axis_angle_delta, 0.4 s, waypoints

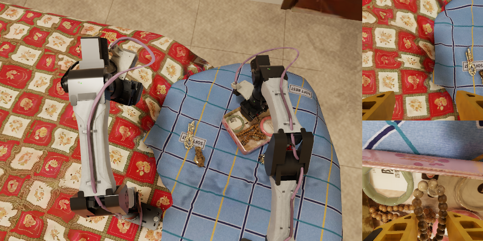R 440 -57 65, -3 0 -100, 84 -54 -3, 26. L 271 311 322, 48 -2 -88, -2 -100 1, 58. Camera -68 33 1070, 37 13 -92, 32 -95 0

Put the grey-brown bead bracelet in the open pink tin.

right position: 0.2 -0.3 -3.1; rotation: -0.26 -0.86 0.43 1.5; gripper: 2.3
left position: 0.0 0.0 0.0; rotation: 0.80 -0.38 0.47 0.1; gripper: 5.8
